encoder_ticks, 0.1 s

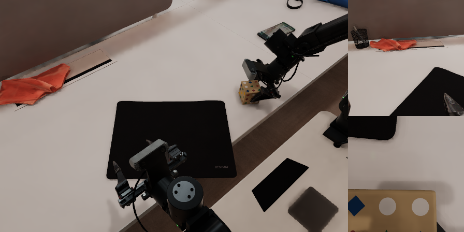R joints 11 83 36 -17 -24 -40, 276 -177 27, 30 48 -83, 84 -54 -1, 57. L joints 1 1 1 -2 -2 1, 246 303 165, 100 1 -6, 1 -100 -1, 87. Camera -59 442 704, 49 -41 -77, -64 -77 0
2177,2993,2459,1856,1775,1591,57,2062,2061,2058,2025,2028,2062,87

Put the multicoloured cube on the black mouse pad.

2177,2993,2460,1856,1776,1591,17,2062,2061,2058,2025,2028,2062,87
